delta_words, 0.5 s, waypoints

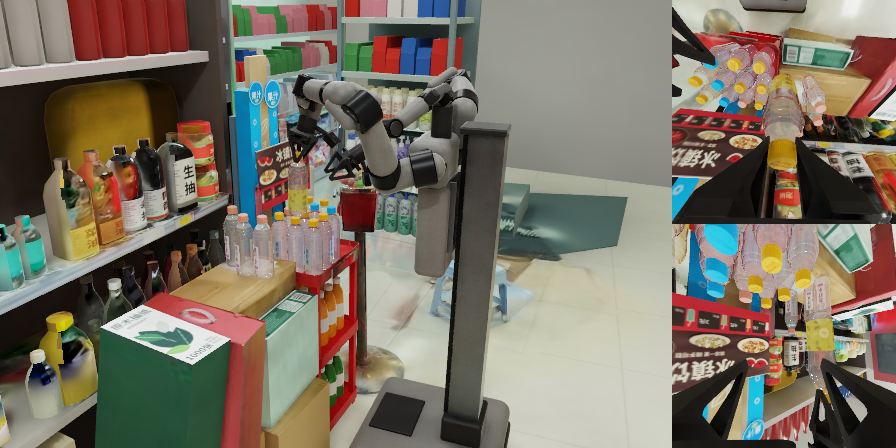R -19 504 1861, -83 54 -16, 19 0 -98, 89. L -112 425 1751, -25 96 10, -37 0 -93, 30. Camera 846, 0 34 94, 100 0 0

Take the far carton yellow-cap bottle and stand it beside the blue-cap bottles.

R left 2 up 2 away 1 tipaway 0 open 1 L right 32 down 4 away 104 tipnear 1 cw 18 tipright 1 close 12
